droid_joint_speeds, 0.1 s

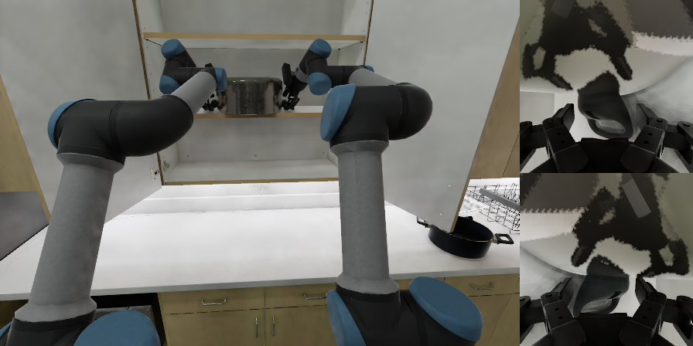R joints -187 -63 51 -122 -70 -92, 832 -170 694, 68 26 -68, 72 -4 70, 70. L joints -194 -56 41 -122 -103 83, 857 164 692, 63 -39 -67, -72 5 -70, 70. Camera -293 102 784, 93 -13 -36, -14 -99 0

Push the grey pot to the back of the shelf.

[-0.02, -0.26, 0.39, -0.14, 0.01, -0.01, 0.17, -0.01, -0.30, 0.51, -0.24, 0.01, -0.02, 0.17]
